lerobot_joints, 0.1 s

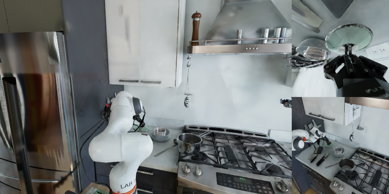R joints 30 63 -12 -58 -34 137 83, 832 247 100, 52 -35 -78, 57 82 1, 13. Camera -510 -303 713, 91 35 -23, 36 -93 0
{"j1.pos": 29.7, "j2.pos": 62.8, "j3.pos": -12.2, "j4.pos": -57.9, "j5.pos": -34.4, "j6.pos": 137.1, "j7.pos": 83.4, "grip.pos": 15}

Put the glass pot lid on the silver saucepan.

{"j1.pos": 30.0, "j2.pos": 53.5, "j3.pos": -12.5, "j4.pos": -64.7, "j5.pos": -34.4, "j6.pos": 133.8, "j7.pos": 81.6, "grip.pos": 0}
